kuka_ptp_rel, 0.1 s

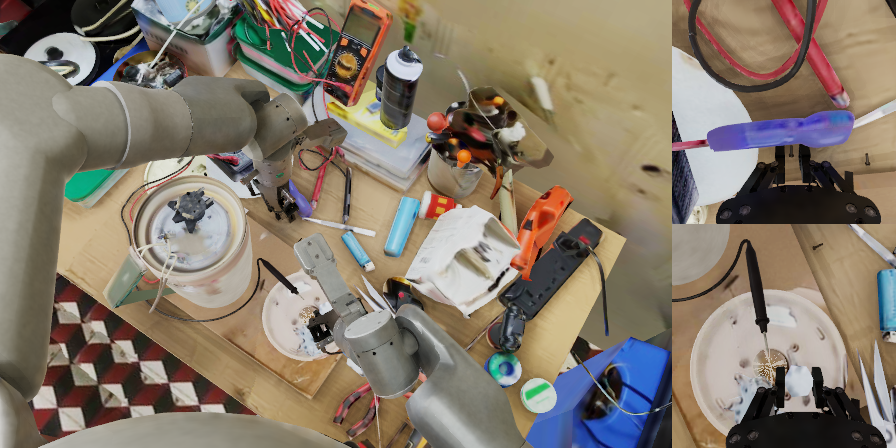R joints 42 7 -84 -83 58 52 -19, 337 163 41, 23 46 -86, 89 -45 0, 24. L joints -81 39 128 -61 -114 51 8, 448 343 11, -2 5 -100, -25 -97 -5, 13. Camera 126 11 937, 35 23 -91, 55 -84 0

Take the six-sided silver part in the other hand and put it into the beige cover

R: PTP_REL {A1 0.05, A2 0.02, A3 -0.04, A4 0.00, A5 -0.05, A6 -0.05, A7 0.09}
R: GRIP(19.5)
L: PTP_REL {A1 -0.25, A2 0.13, A3 -0.05, A4 -0.02, A5 0.04, A6 0.18, A7 -0.24}
L: GRIP(11.4)
